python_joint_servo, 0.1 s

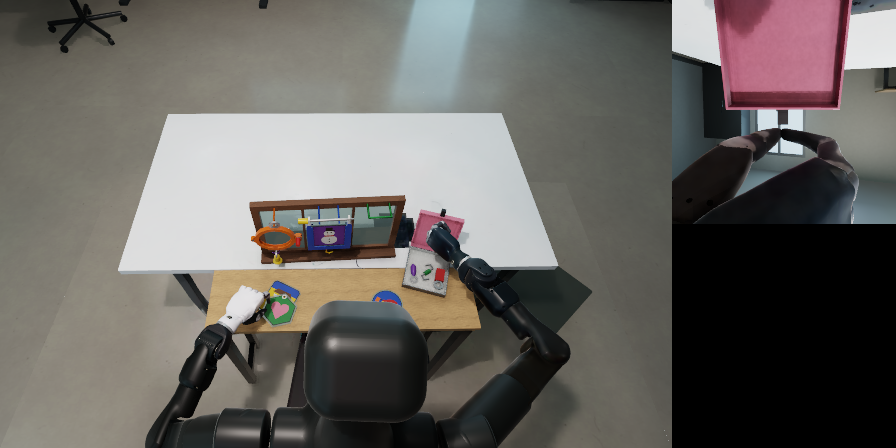R joints -52 -55 53 7 -96 -4 -5, 599 -272 182, 91 -22 -34, 24 97 0, 0, tips 1 97 165, 2 122 176, -12 97 120, -32 101 120, -51 103 118. L joints -2 44 -4 -22 40 -5 -22, 380 252 51, 28 -33 -90, 86 -34 39, 15, tips -13 112 155, -13 154 160, 5 116 106, 20 117 104, 41 119 104. Camera -81 41 1200, 56 1 -83, 3 -100 1
right.servo_j([-0.904, -0.963, 0.922, 0.119, -1.670, -0.072, -0.079])
right.gripper.move(0.000)
right.move_thumb(0.001, 0.097, 0.165)
right.move_index(0.002, 0.122, 0.176)
right.move_middle(-0.012, 0.097, 0.120)
right.move_ring(-0.032, 0.101, 0.120)
right.move_little(-0.051, 0.103, 0.118)
left.servo_j([-0.029, 0.770, -0.077, -0.387, 0.705, -0.087, -0.381])
left.gripper.move(0.015)
left.move_thumb(-0.013, 0.112, 0.155)
left.move_index(-0.013, 0.154, 0.160)
left.move_middle(0.005, 0.116, 0.106)
left.move_ring(0.020, 0.117, 0.104)
left.move_little(0.041, 0.119, 0.104)

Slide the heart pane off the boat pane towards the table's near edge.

right.servo_j([-0.905, -0.964, 0.924, 0.119, -1.667, -0.070, -0.078])
right.move_index(0.002, 0.123, 0.176)
left.servo_j([-0.119, 0.801, -0.173, -0.384, 0.800, -0.063, -0.464])
left.gripper.move(0.008)
left.move_thumb(-0.013, 0.113, 0.154)
left.move_index(-0.013, 0.152, 0.159)
